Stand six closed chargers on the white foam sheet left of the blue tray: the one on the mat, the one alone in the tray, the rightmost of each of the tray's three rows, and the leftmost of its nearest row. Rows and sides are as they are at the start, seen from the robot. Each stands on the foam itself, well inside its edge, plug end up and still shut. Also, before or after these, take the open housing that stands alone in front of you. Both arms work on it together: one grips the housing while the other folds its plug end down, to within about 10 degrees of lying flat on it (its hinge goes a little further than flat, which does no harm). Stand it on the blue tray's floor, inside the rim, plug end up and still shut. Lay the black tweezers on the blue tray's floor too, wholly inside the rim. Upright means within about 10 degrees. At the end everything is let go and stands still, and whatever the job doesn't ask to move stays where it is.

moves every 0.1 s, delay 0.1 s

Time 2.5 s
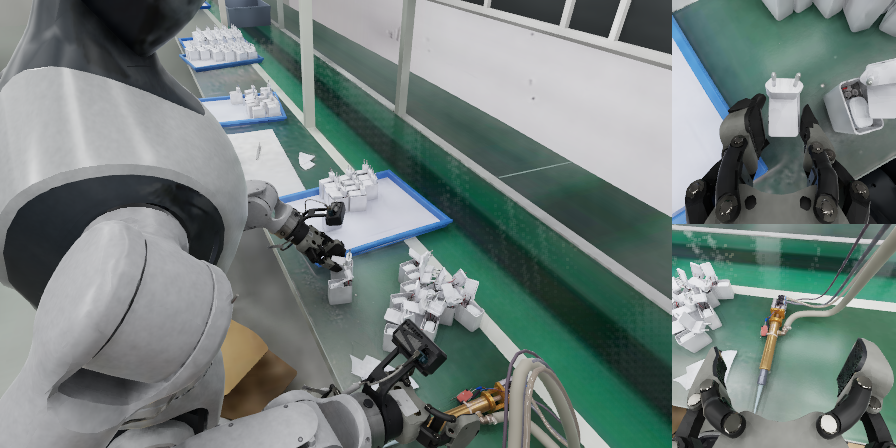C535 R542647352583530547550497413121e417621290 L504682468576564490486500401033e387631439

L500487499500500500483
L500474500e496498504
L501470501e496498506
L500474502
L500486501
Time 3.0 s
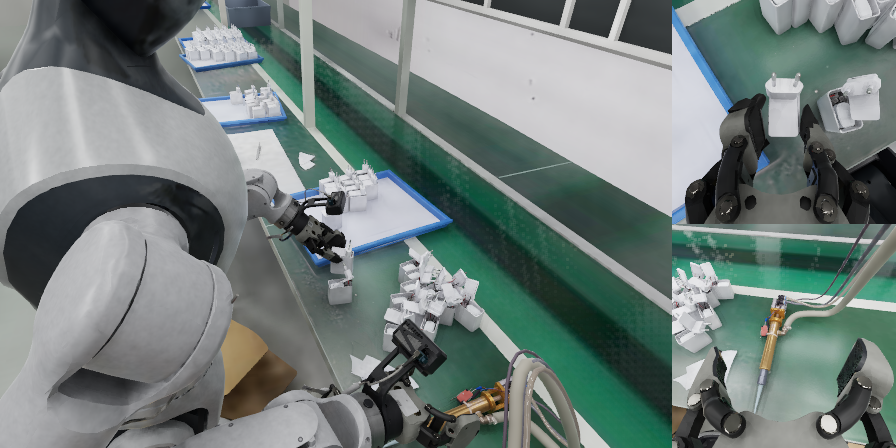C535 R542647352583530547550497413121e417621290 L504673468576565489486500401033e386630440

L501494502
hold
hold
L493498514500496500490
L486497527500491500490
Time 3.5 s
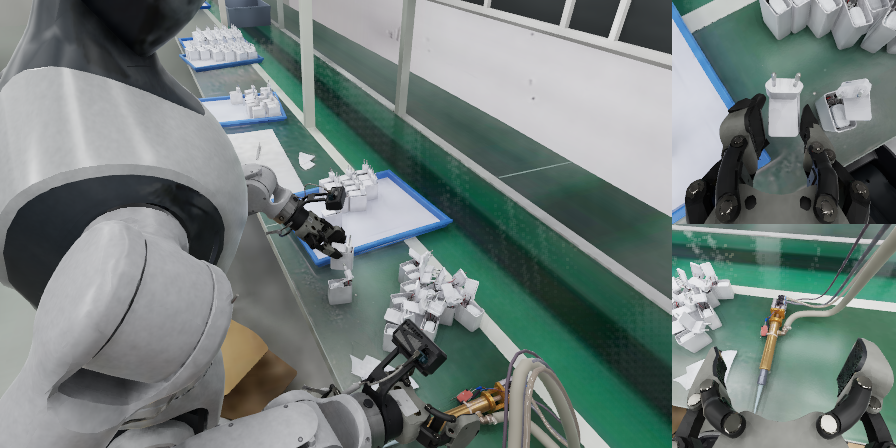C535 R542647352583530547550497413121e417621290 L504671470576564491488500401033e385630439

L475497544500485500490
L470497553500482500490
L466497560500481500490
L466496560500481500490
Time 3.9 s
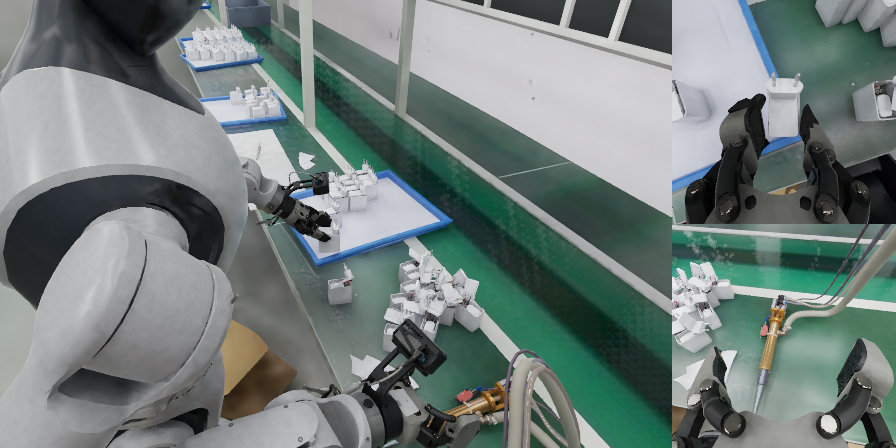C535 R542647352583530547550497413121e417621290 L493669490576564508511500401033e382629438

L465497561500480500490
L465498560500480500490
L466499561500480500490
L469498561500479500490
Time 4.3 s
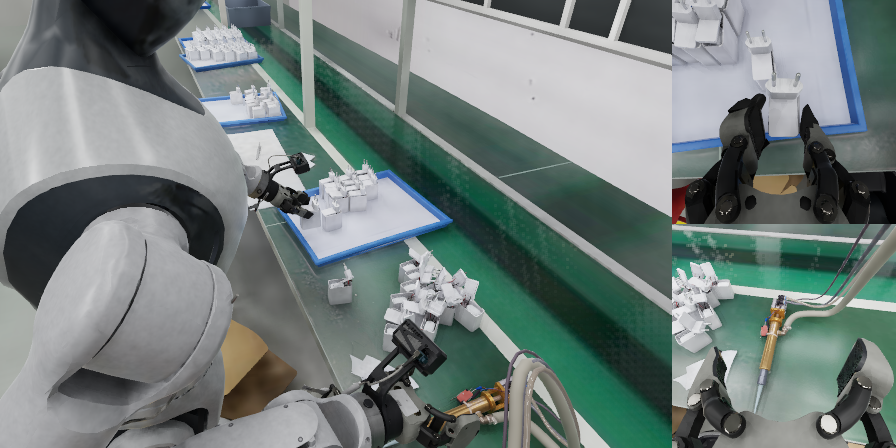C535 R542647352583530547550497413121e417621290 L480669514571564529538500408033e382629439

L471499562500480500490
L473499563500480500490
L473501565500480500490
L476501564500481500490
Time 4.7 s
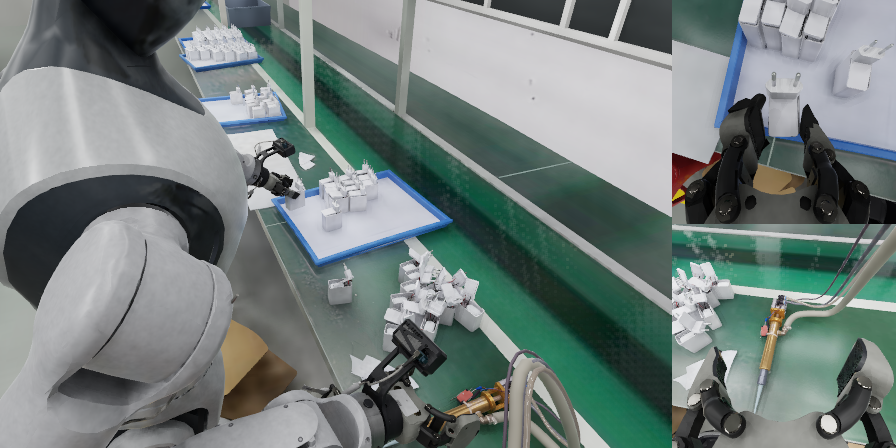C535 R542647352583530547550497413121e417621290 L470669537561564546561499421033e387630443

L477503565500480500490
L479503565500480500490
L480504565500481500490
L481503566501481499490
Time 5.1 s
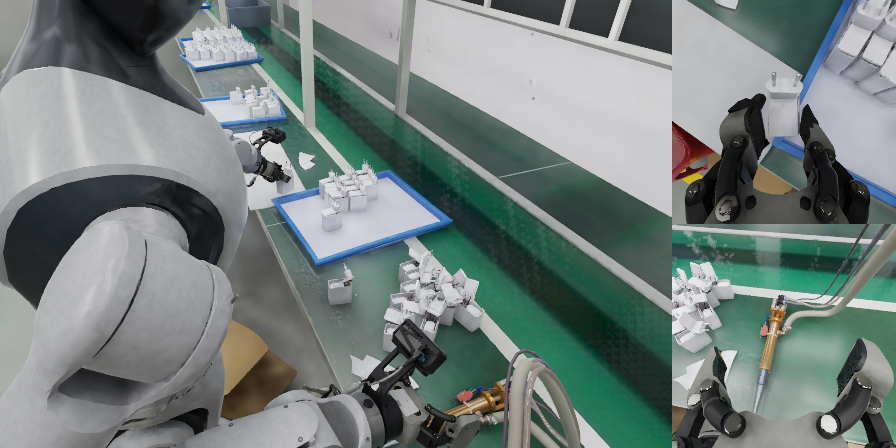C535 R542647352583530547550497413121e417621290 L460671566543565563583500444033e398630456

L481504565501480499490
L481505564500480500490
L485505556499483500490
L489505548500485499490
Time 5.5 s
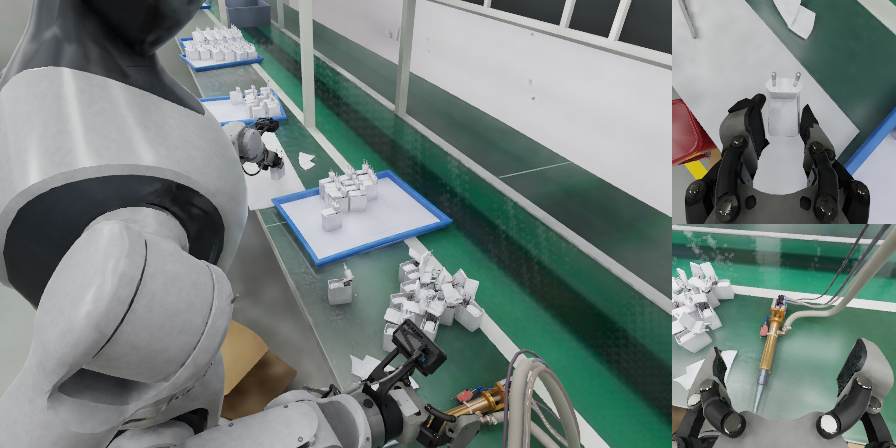C535 R542647352583530547550497413121e417621290 L452673592524564573595500468033e409625471

L495514534500492500490
L501521522
L501521510
L501516503
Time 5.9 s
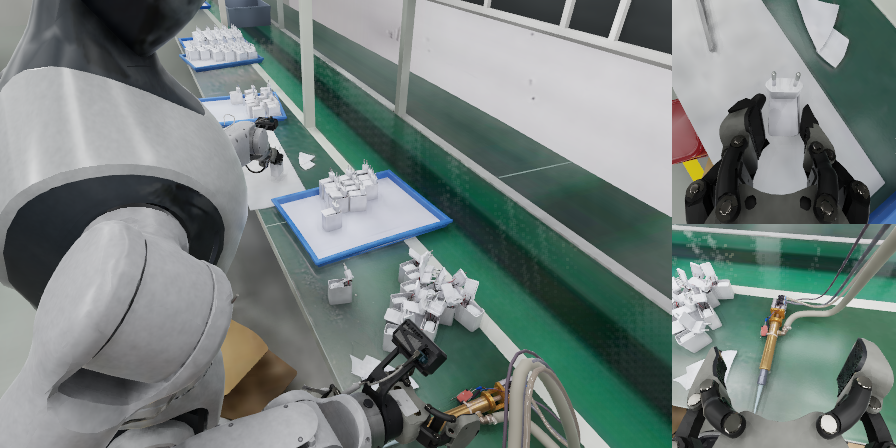C535 R542647352583530547550497413121e417621290 L451679602519564574597500475033e417619481

L501509501500500500516
L501504500500500500516
L500502499500500500513
hold
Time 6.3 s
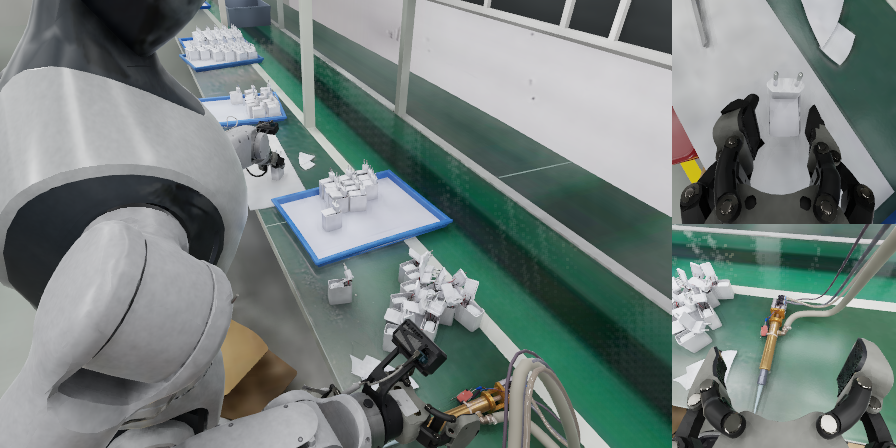C535 R542647352583530547550497413121e417621290 L451681602519564574597500476047e418618482

hold
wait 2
L497490491
L495480481
L497473469500502500500
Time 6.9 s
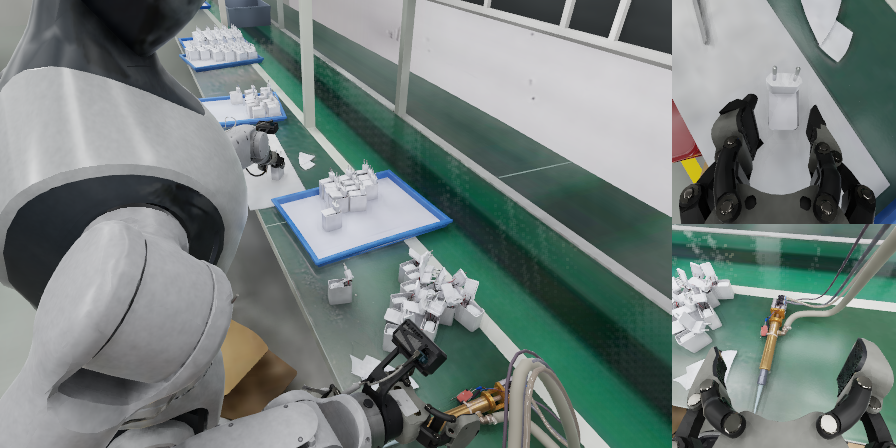C535 R542647352583530547550497413121e417621290 L451678599519564574597500476047e415621477

L501471461500505500500
L515479454501511500500
L525489449501516500500
L532496444500518500500
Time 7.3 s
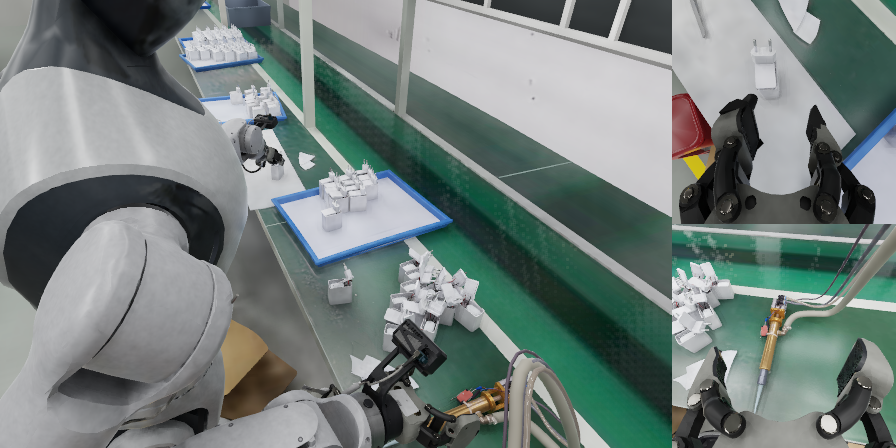C535 R542647352583530547550497413121e417621290 L456669581530564571592499462047e405629464

L533496444500519501500
L534496444500519501500
L533496444500519500500
L533496443500519500500
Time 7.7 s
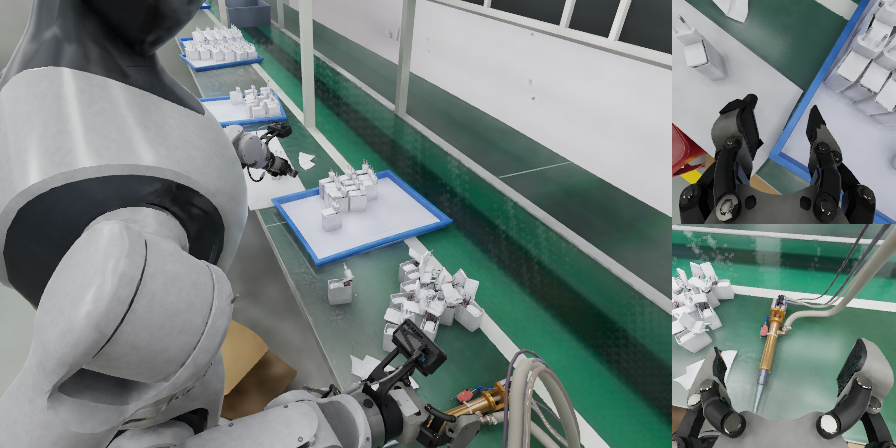C535 R542647352583530547550497413121e417621290 L470667558547564560579500438047e398632453

L533496443500518500500
L534495443499518500500
L534495443499519500500
L532495447500518500500
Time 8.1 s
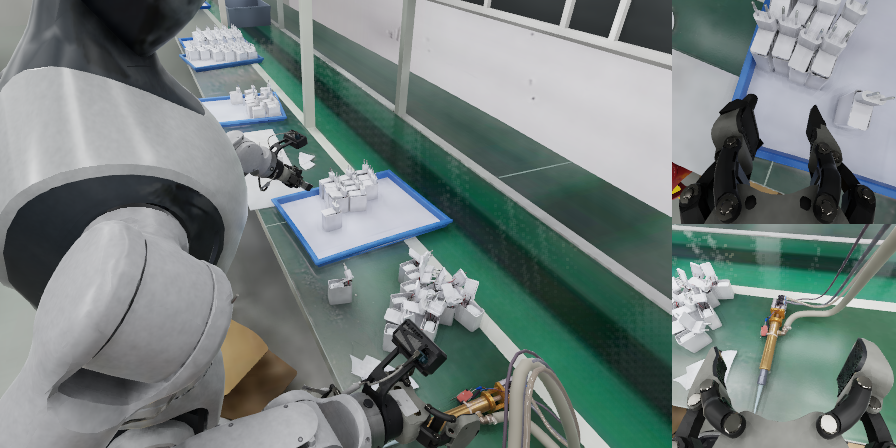C535 R542647352583530547550497413121e417621290 L483665535562564546560500420047e393632447

L530497450500517500500
L522498463500512500500
L515498474500508500500
L507500487500504501500
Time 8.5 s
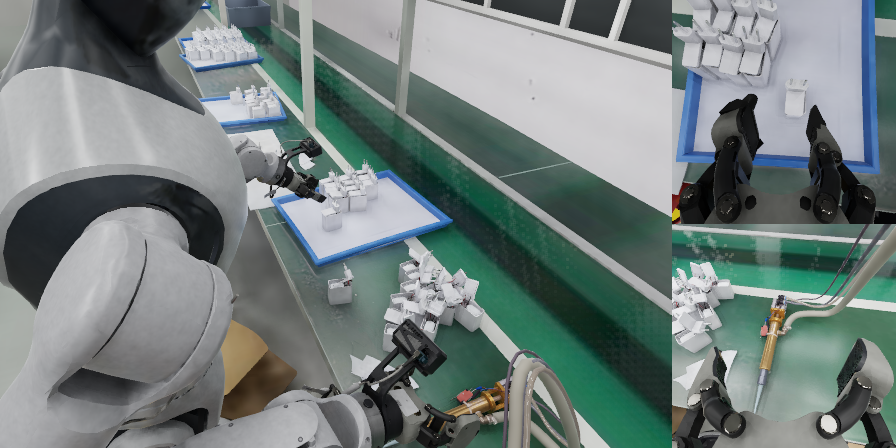C535 R542647352583530547550497413121e417621290 L491663520569564535545500411047e391632444

L502500495
hold
hold
hold
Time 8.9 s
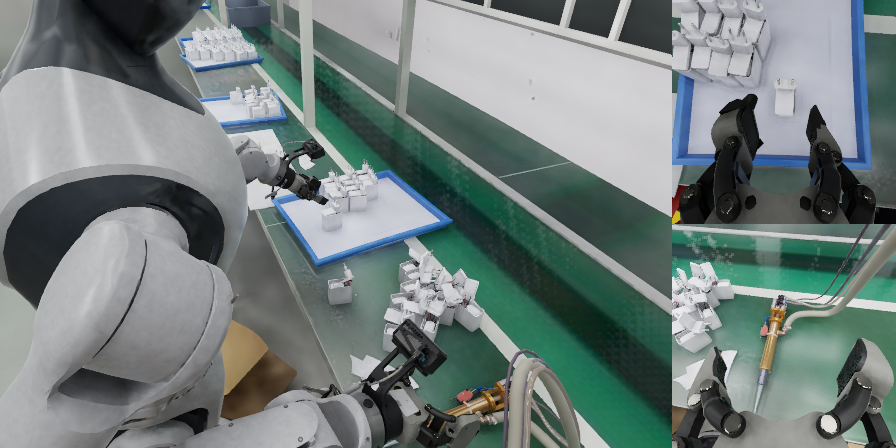C535 R542647352583530547550497413121e417621290 L492663518569564534544500410047e391632444

hold
L505511502
L509521504
L510527504
L510526504
L510526504
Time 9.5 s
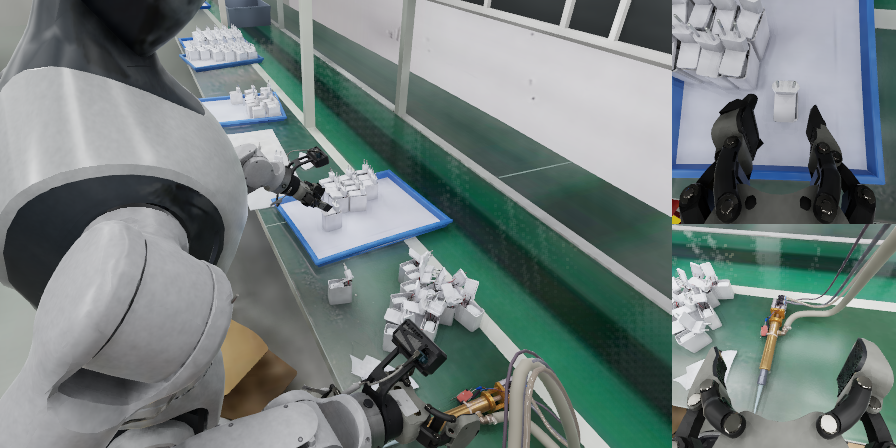C535 R542647352583530547550497413121e417621290 L496672520569564534544500410047e394633445

L510525504
L509522504
L508519503
L505512501499501500494
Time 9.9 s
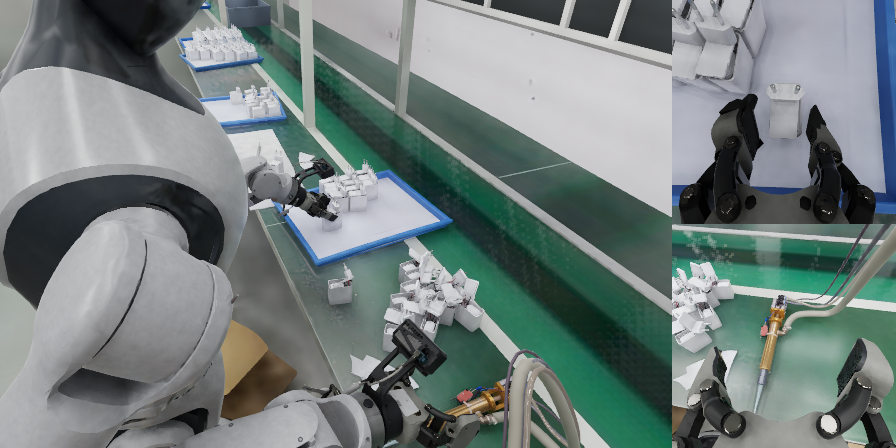C535 R542647352583530547550497413121e417621290 L499681522569564534544500410047e397633447

L502506500499501500494
L501501501500500500469
L501501500500500500472
L501500500500500500482
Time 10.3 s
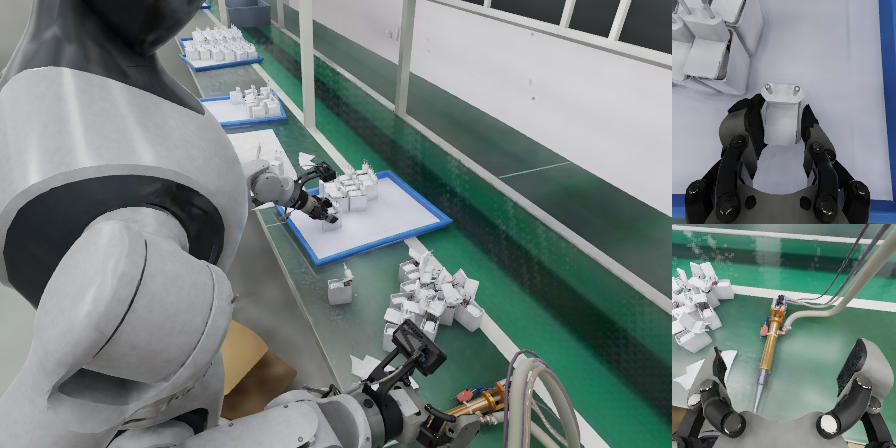C535 R542647352583530547550497413121e417621290 L499682522569565533544500410034e398633448

L501499500500500500482
L500486500500500500482
L500474500
L501470502
L501474502
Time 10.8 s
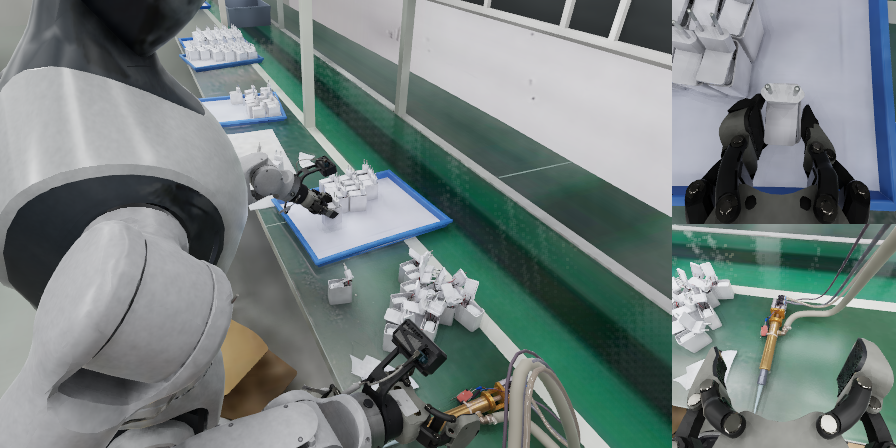C535 R542647352583530547550497413121e417621290 L499676522569565533543500410033e398633448

L500485501
L500493502
hold
hold
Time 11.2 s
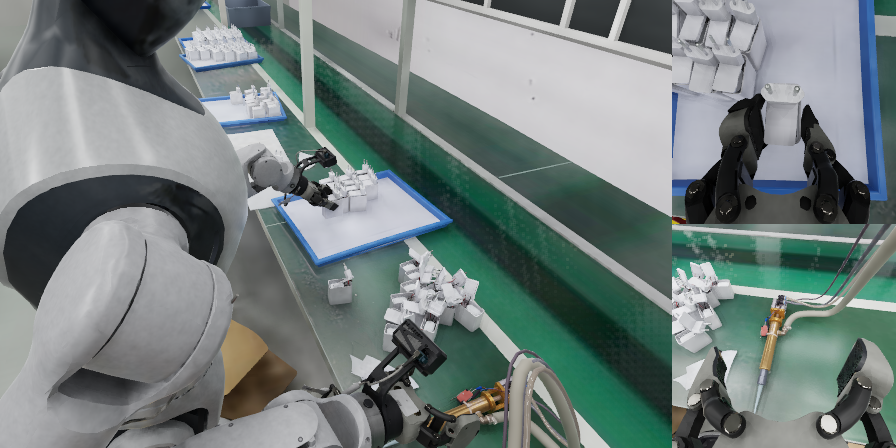C535 R542647352583530547550497413121e417621290 L499671522569565533544500410033e397633448

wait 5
L490501511500496500490
L480502522500493500490
L465504537500488500490
L456505547500484500490
L451505552500483500490
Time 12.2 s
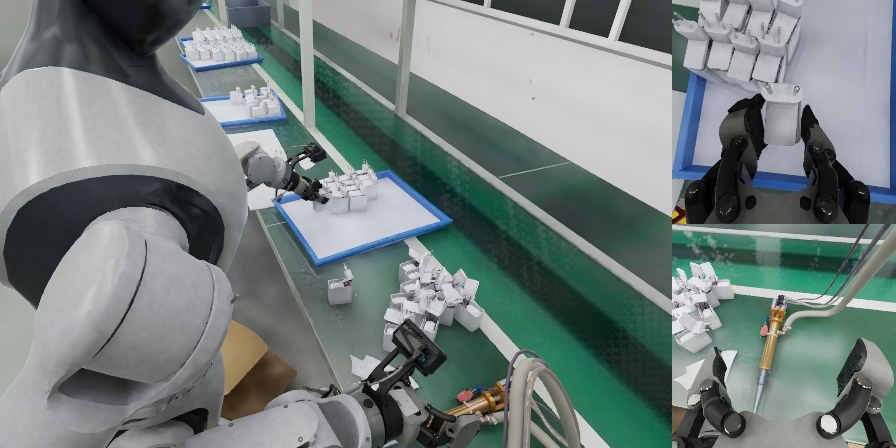C535 R542647352583530547550497413121e417621290 L488671536563564544557500418033e396632449

L451505552500483500490
L451504552500483500490
L453503552500483500490
L453503552500483500490
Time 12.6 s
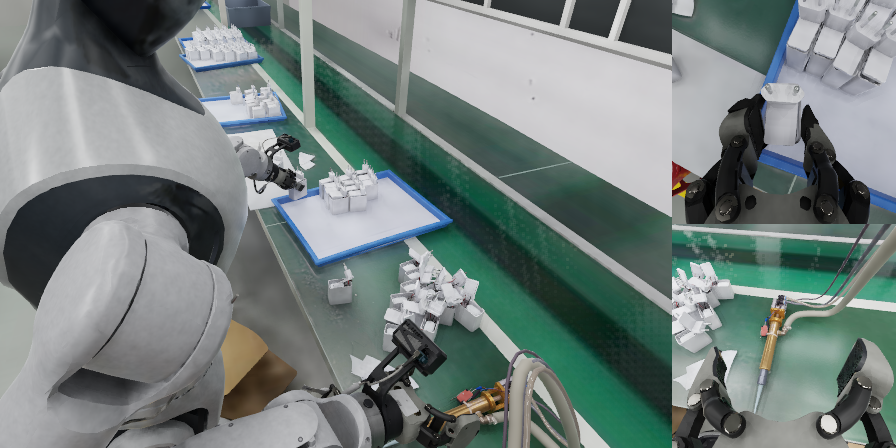C535 R542647352583530547550497413121e417621290 L469673557551564557575500434033e396631453

L453503552500483500490
L452504552500483500490
L452503552500483500490
L452503551500483500490
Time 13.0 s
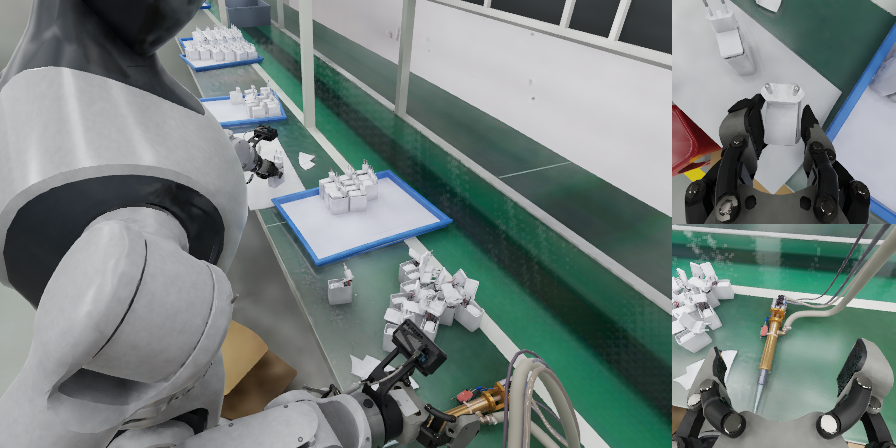C535 R542647352583530547550497413121e417621290 L449674578535564568589500454033e399629462

L453503551500483500490
L461505543500485500490
L469505536500487500490
L484513526499493500490
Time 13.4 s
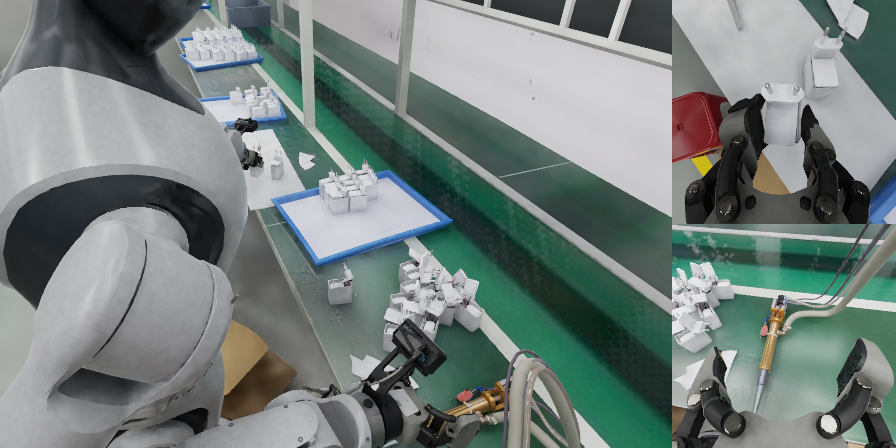C535 R542647352583530547550497413121e417621290 L433676596520564574597500474033e403624473

L493519520
L500522509
L501519503
L502511500500501500515
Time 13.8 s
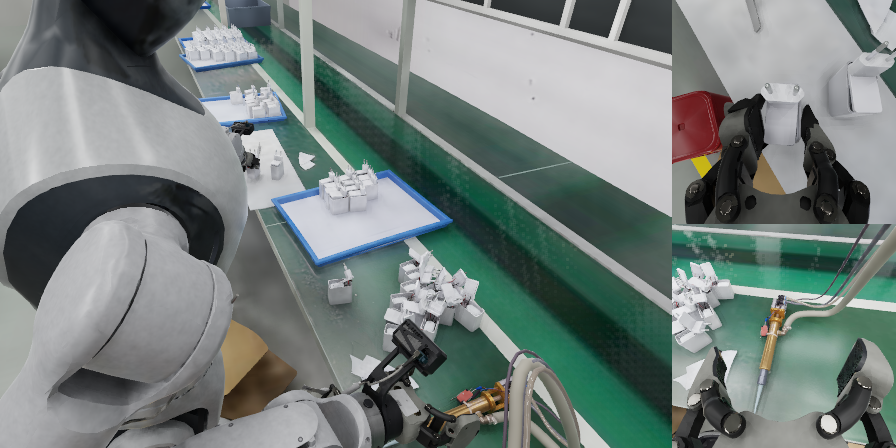C535 R542647352583530547550497413121e417621290 L432683602519564574597500476033e407619479

L501505499500501500515
L501501500500500500513
hold
hold
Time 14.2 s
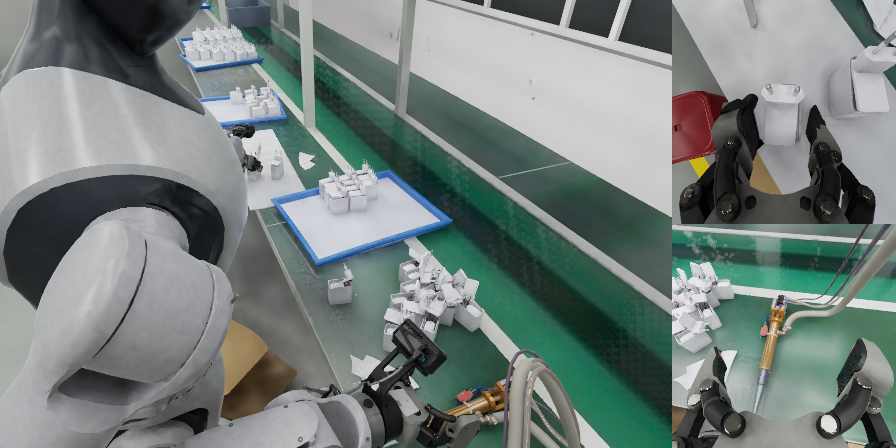C535 R542647352583530547550497413121e417621290 L432684602519564574597499476047e407620479

hold
L500502499
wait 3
L498489488
L495478478
L493470471501503500495
L493470467501504500495
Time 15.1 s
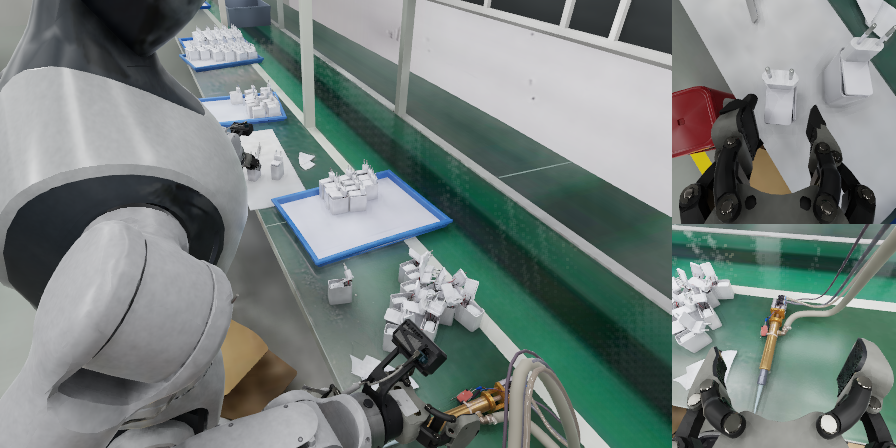C535 R542647352583530547550497413121e417621290 L431677594520565573597499475047e402624472

L504479470501506500485
L515487476500508499488
L536489476498518498493
L550488475498527498500
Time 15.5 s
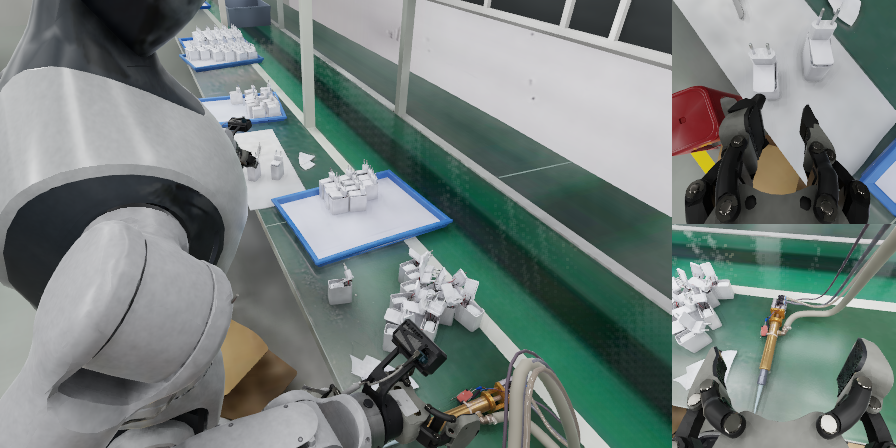C535 R542647352583530547550497413121e417621290 L435671584529565570593498464033e396627464

L559486476499529498500
L562486477498527498500
L566486479498527497500
L567487482498527497500
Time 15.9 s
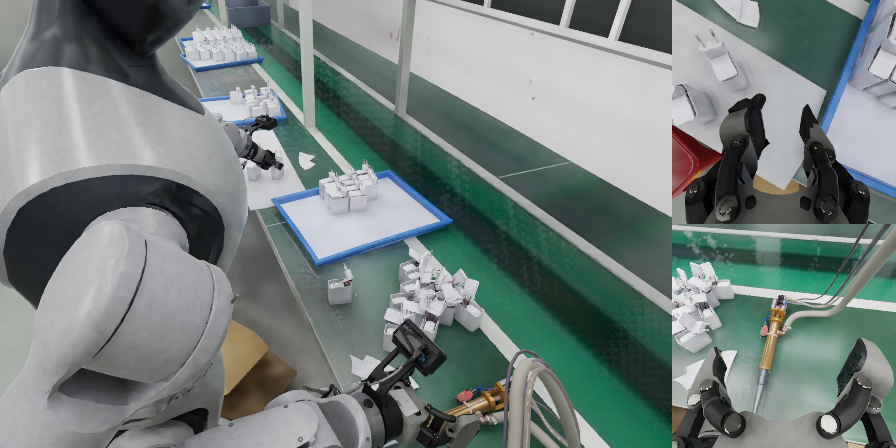C535 R542647352583530547550497413121e417621290 L463666572559565548568493427033e397624470

L564490484498526498500
L564489486498525497500
L548491490498519498500
L535493494499513499500
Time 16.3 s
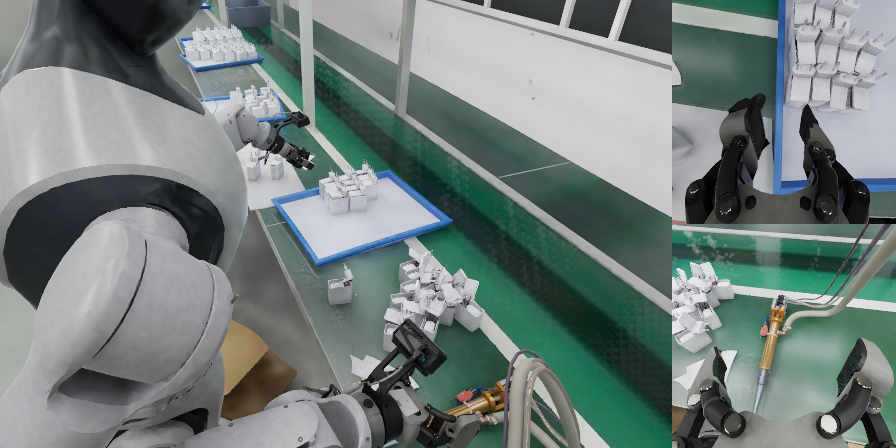C535 R542647352583530547550497413121e417621290 L487662566573564523539488408033e405619479

L517497497499506499500
L506499499
hold
hold
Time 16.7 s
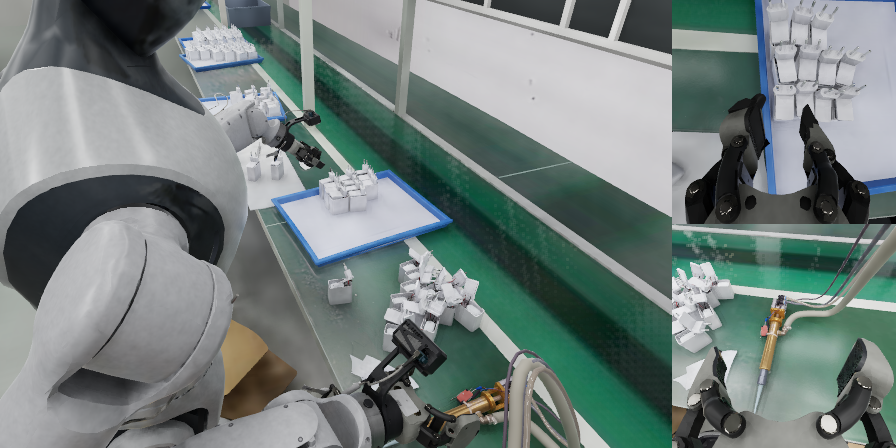C535 R542647352583530547550497413121e417621290 L491661565575564519534487407033e409617483

hold
L507505502
L514511504501499500500
L516514504
L515514503
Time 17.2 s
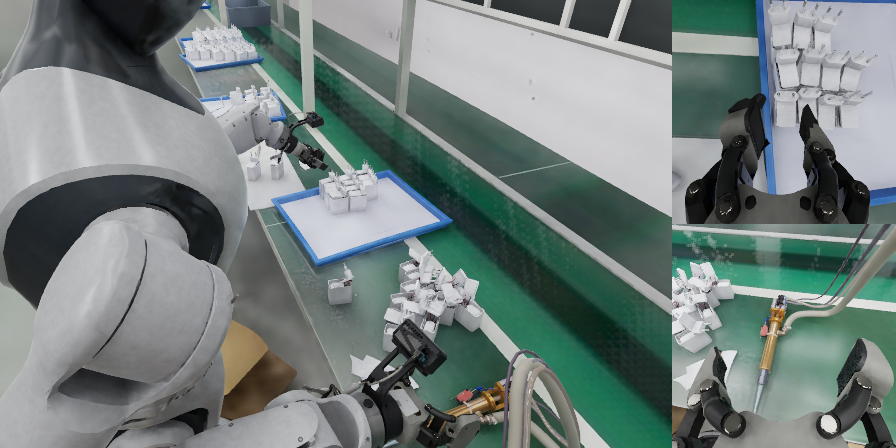C535 R542647352583530547550497413121e417621290 L495665566575563520535488407033e412616484

L513512503
L512509503e508492508
L508505502500500500493e502493506
L502503501500500501493
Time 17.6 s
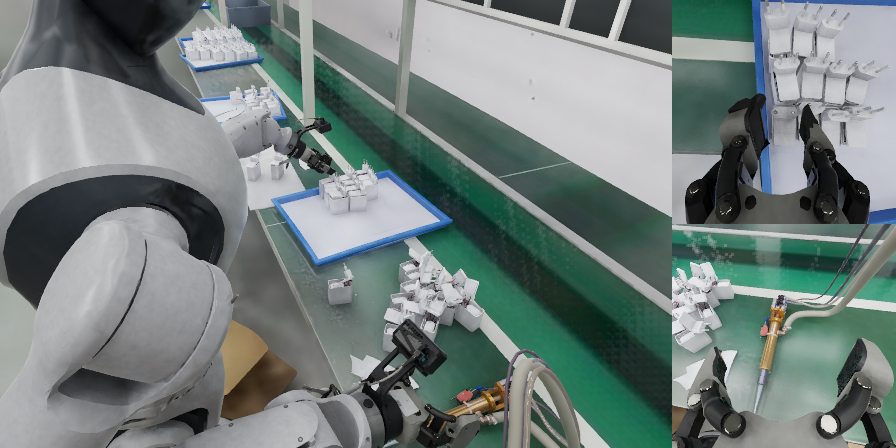C535 R542647352583530547550497413121e417621290 L499668567575563520535488407031e416614486

L500502500500500501477
L500500500500499500480
L494499497500500500487
L488498494500501500487
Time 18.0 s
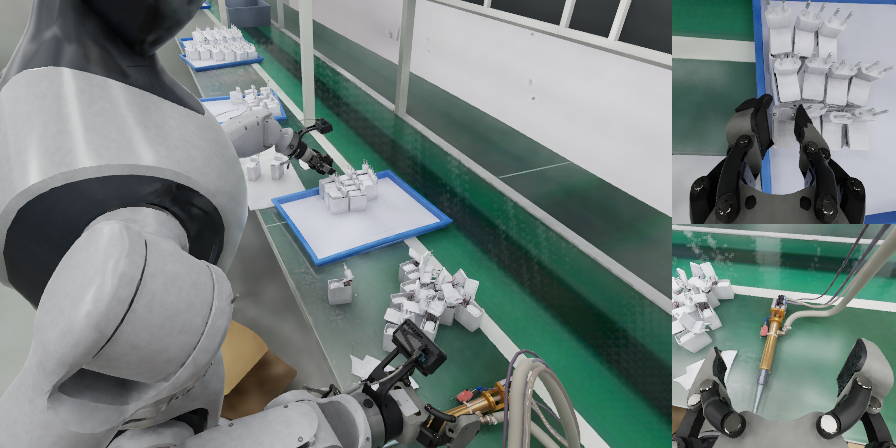C535 R542647352583530547550497413121e417621290 L499669567575564520535488407021e414614486

L480499491500501500487
L474500490e468503493
L477501491e470501494
L481503492501501500490
